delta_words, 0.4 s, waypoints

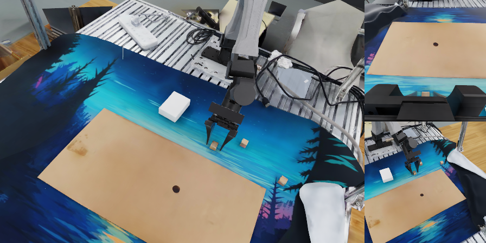R 172 660 421, -32 69 -65, -90 1 44, 43. Camera 680, 8 79 60, 99 -10 0

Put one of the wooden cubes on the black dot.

R right 1 away 3 tipaway 1 ccw 1 open 3
